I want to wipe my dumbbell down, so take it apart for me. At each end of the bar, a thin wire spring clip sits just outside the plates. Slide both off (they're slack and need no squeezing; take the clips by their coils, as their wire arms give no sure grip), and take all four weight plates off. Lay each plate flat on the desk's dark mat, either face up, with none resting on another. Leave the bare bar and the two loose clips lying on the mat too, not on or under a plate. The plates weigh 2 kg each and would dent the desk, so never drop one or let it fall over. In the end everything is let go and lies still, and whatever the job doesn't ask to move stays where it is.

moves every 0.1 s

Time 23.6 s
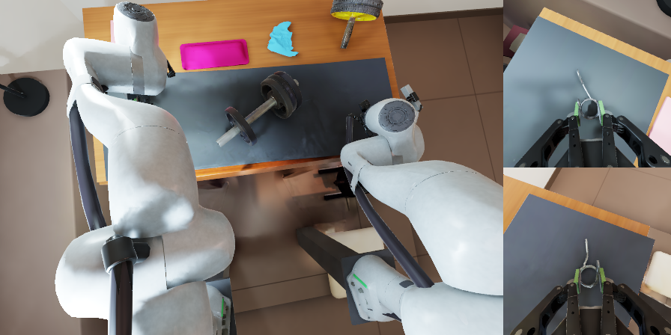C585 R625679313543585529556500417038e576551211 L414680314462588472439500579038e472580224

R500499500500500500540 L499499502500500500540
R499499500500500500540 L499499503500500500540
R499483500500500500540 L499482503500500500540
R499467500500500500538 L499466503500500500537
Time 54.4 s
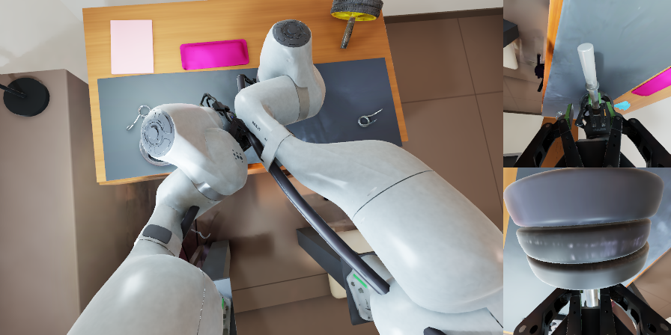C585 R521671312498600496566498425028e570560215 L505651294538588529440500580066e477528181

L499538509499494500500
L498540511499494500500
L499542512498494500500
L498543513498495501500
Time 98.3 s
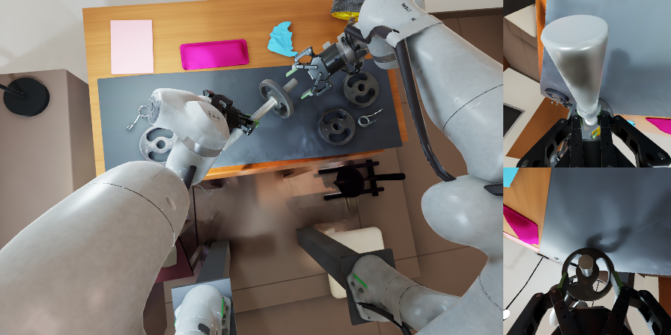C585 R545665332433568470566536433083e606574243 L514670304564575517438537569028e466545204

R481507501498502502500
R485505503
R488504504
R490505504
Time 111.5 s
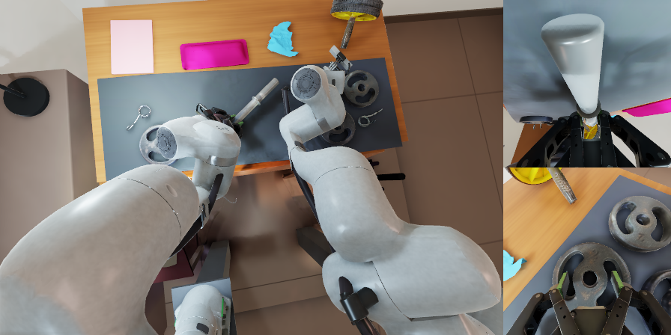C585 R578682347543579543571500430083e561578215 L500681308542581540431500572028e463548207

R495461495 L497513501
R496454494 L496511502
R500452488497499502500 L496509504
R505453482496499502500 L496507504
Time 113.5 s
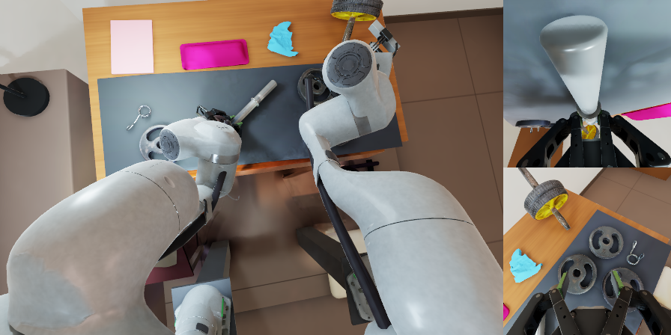C585 R584647336545579542570499428083e564554199 L499684308541581541430499571028e462551209

R496497493498497502500
R495498494498498503500
R495499495498498502500
R495499495498498502500
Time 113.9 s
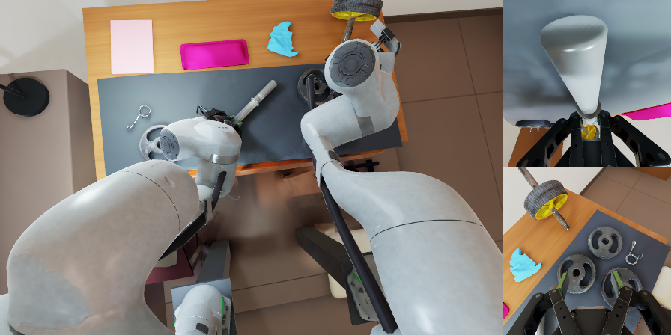C585 R585646335544579542570499429083e565552198 L499684308541581541430499571028e462551209

R495500496498498502500
R495501496499498502500
R496501497
R498501499
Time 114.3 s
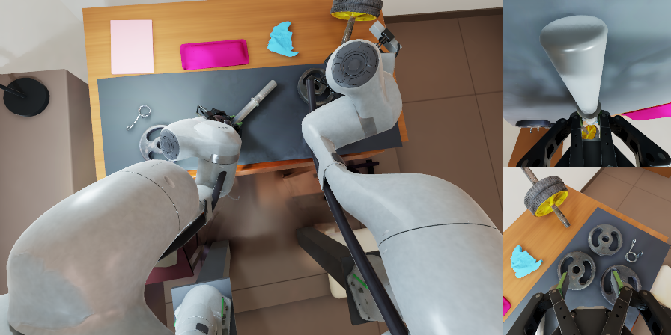C585 R583646334542580542571499429083e567551198 L499684308541581541430499571028e462551209

hold
R500500503
R501500503
R501500503
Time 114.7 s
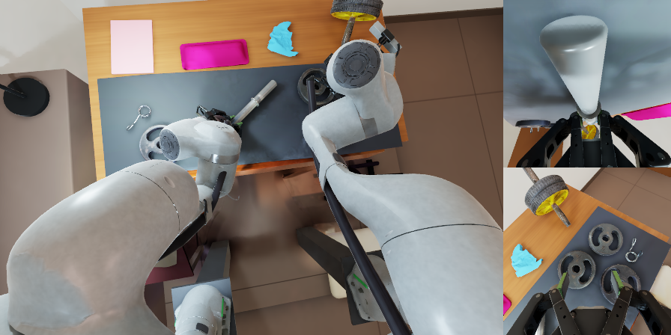C585 R583646334542581542571499430083e567550198 L499684308541581541430499571028e462551209

R501500503
R501500502
R501500502
R501501502
R501501502
R501501502
R501501502
R501501502
R501501502
R501501502
R501501502
R501501502
R501501502
hold
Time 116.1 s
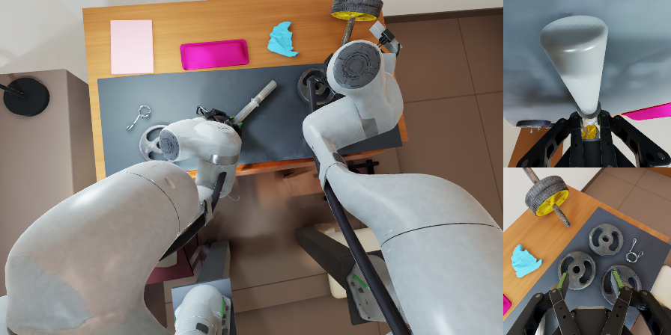C585 R583646334542580542571500430083e567550198 L499684308541581541430499571028e462550208

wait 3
R499499501
R499498501
R499498501
R499498501 L501502500
L500505501
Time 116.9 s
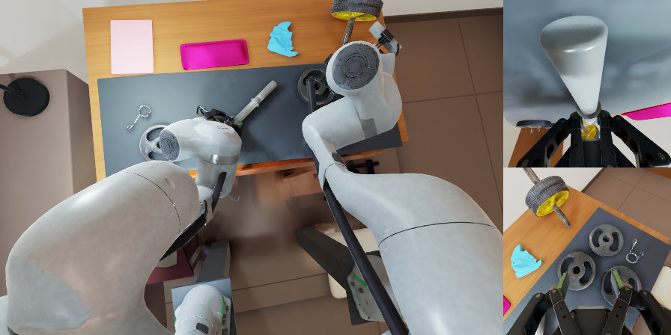C585 R583646334542580543572499430083e567551198 L499684308541581541430499571028e462550208

L500505501500500500540
L500505501500500500540
L500505501500500500540
L501505500500500500540
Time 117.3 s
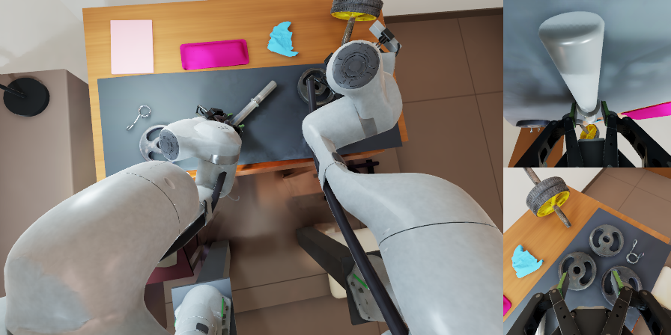C585 R583646335542580543572500430083e567551198 L499683308541581542430499571058e462550208

L501507500499500500532
L501507499499500500519
L500507499499500500506
L500507499
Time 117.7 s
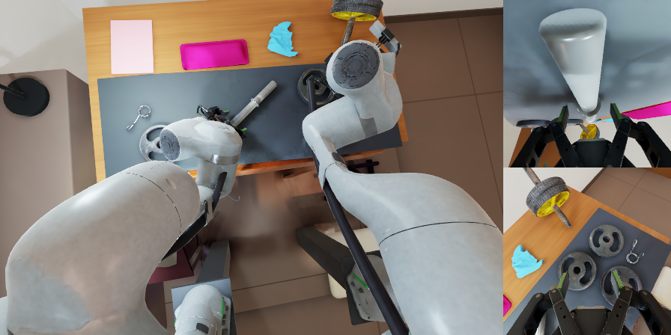C585 R583646335542580543572500430083e567551198 L499683308541581541430499572083e462550208

L499507500
L500506500
L500504501
L500501502
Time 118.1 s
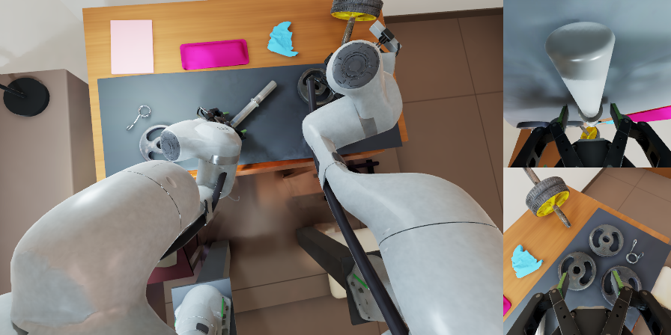C585 R583646334542580542571499430083e567551198 L499685307541582541430499572083e462551209

L500499503
L500499504
L500499503
hold
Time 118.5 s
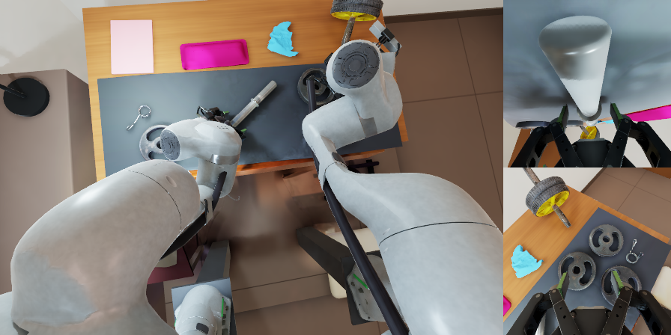C585 R583646334542580542571499430083e567551198 L499685308541581541430499571083e462551209

L500486501
L500472500
L500458499
L500447497
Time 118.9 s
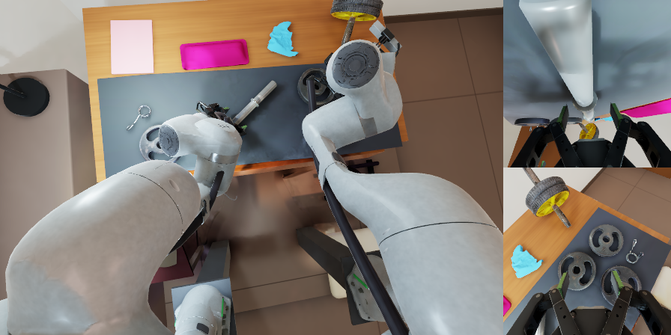C585 R583646334542580542571499430083e567551198 L499680311541581542430499572083e464548207

L498441487
L496440476
L492440463
L489440453
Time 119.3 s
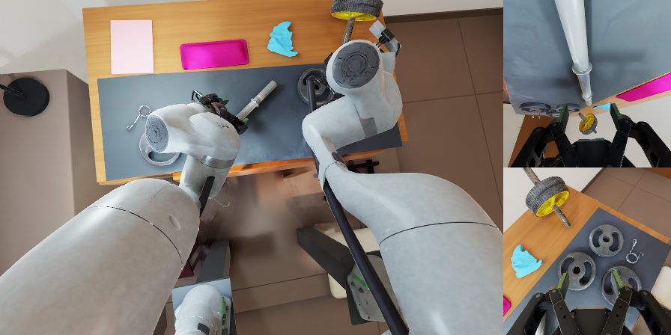C585 R583646334542580542571499430083e567551198 L499663310542580543430498571083e467539198

L488439446
L487439443
L488456452
L490474462
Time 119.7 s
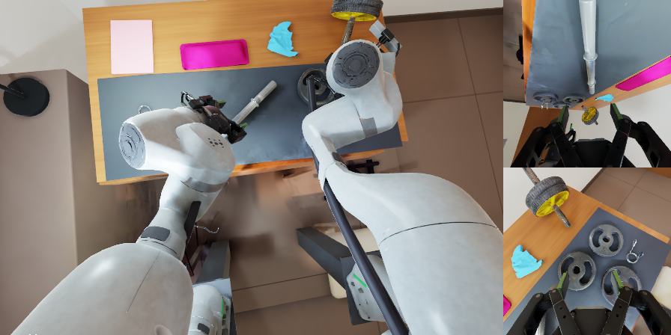C585 R583646334542580542571500430083e567551198 L498647301542580543430498572083e471529183

L492491473
L493501481
L494503486
L495502489
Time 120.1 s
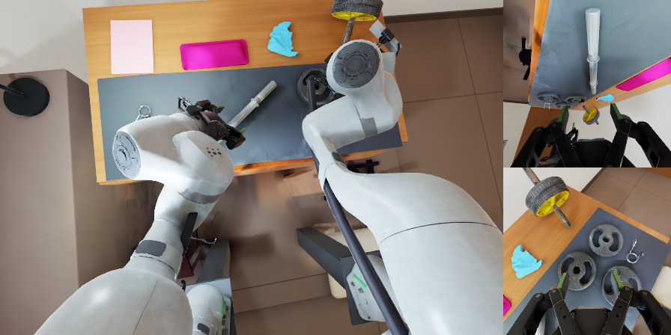C585 R583646334542580542571500430083e567551198 L497646297541581542430498572083e472527178

L495500491
L497498493
L499496495
L501495496
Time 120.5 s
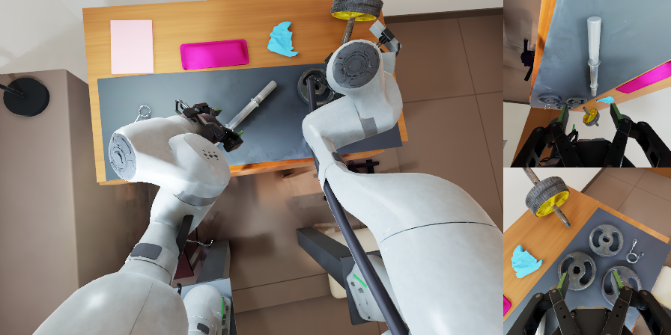C585 R583646334542580542571500430083e567551198 L495647296541582541430499571083e472526178

L502496498
L502498499
hold
L500502501
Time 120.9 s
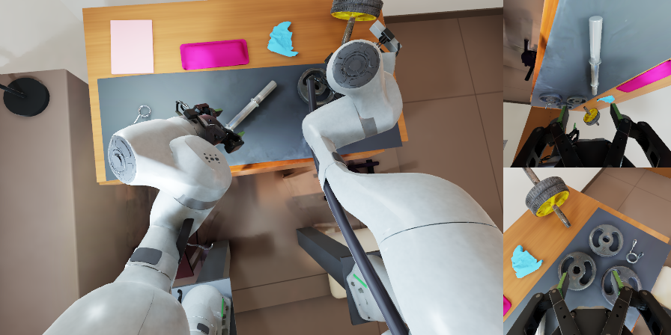C585 R583646334542580542571500430083e567551198 L496646295541582541430499572083e472526176

L500502502
L500502502
L500502502
L500502502
L500502502
L500502502
L500502502
L500502502
L500502502
L500501502
L500501502
L500500503
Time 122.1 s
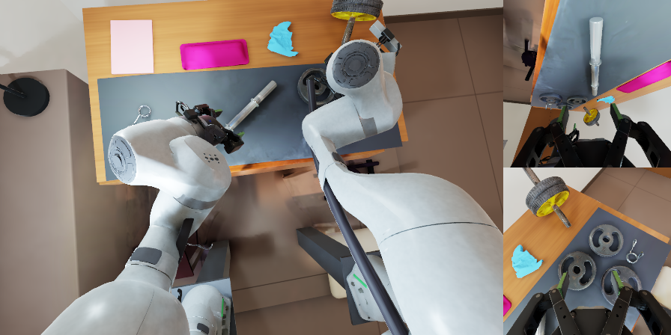C585 R583646334542580542571500430083e567551198 L496646295541582541430499572083e472526176

L500500503
L500499503
L500499503
L500499503
L500500502
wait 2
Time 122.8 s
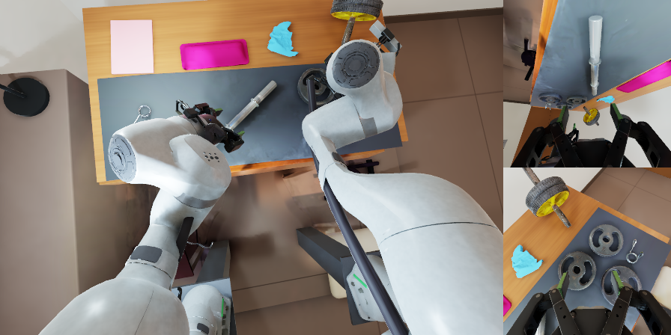C585 R583646334542580542571500430083e567551198 L496646295541582541430499571083e472526177

hold
hold
hold
hold
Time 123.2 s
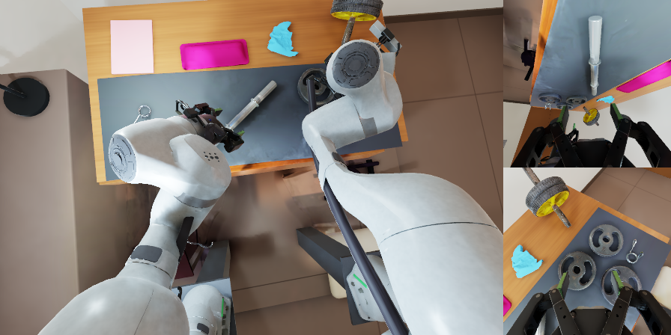C585 R583646334542580542571500430083e567551198 L496646295541582541430499571083e472526177

hold
hold
hold
hold
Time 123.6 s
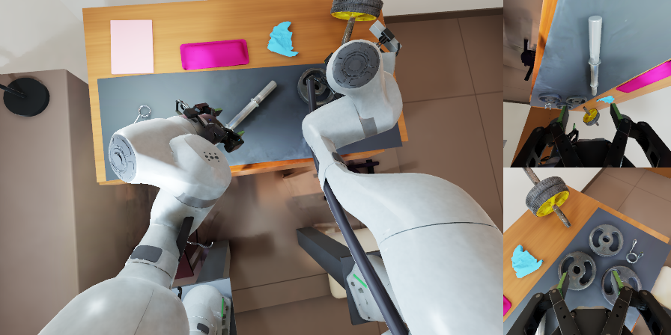C585 R583646334542580542571500430083e567551198 L496646295541582541430499571083e472526177

done
